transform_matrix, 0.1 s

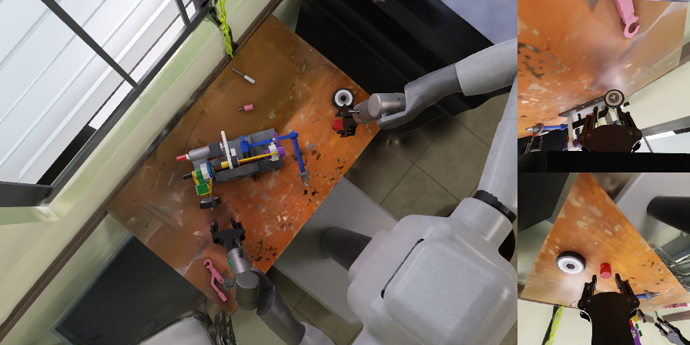R 313 -259 43, 20 17 -97, -68 73 -1, 45. L 395 179 86, 58 -27 -77, 68 68 28, 43. Camera 368 78 1330, 3 -6 -100, -78 -62 1
right matrix: -0.707 -0.678 0.199 0.313 -0.657 0.735 0.170 -0.259 -0.262 -0.011 -0.965 0.043; gripper: 0.045
left matrix: -0.446 0.684 0.577 0.395 0.686 0.676 -0.269 0.179 -0.574 0.276 -0.771 0.086; gripper: 0.043

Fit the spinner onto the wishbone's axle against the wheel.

right matrix: -0.706 -0.680 0.199 0.314 -0.658 0.734 0.170 -0.257 -0.261 -0.011 -0.965 0.035; gripper: 0.043
left matrix: -0.446 0.684 0.577 0.395 0.687 0.675 -0.269 0.179 -0.574 0.276 -0.771 0.086; gripper: 0.042
